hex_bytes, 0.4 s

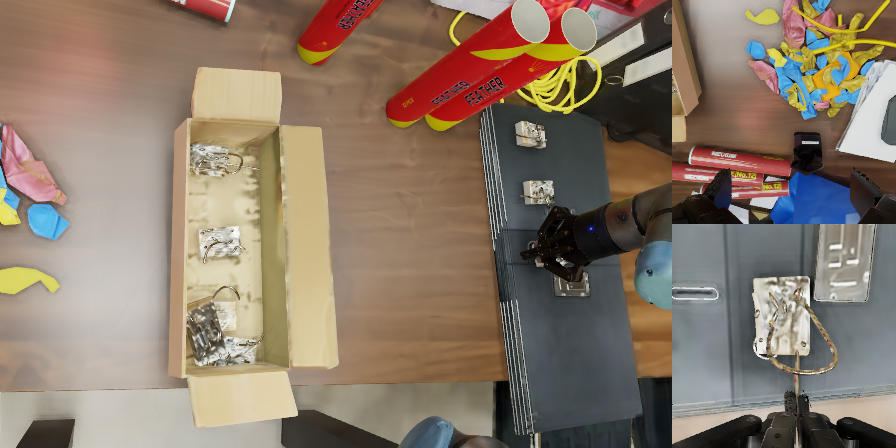R 680 785 115, -14 98 -15, 3 -15 -99, 3. L -142 412 103, -1 87 48, -100 0 -1, 88. Camera 849, 37 91 17, 93 -38 0

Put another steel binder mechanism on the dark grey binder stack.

80180180C7EE7F67FECA0800800800800800800000
